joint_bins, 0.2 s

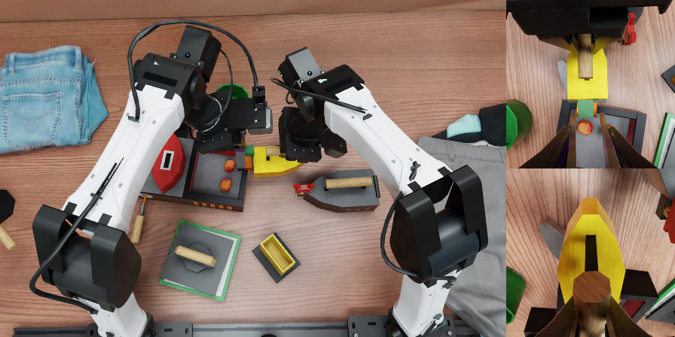R joints 25 114 94 -65 -15 114, 347 -42 113, -2 27 -96, -100 -3 1, 17. L joints -19 108 99 -71 27 69, 341 47 189, 0 -47 -88, -100 1 -1, 26. Camera 25 31 893, 34 -1 -94, -3 -100 0

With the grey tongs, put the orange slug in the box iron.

118 124 116 139 110 119 0 131 128 136 119 129 132 69
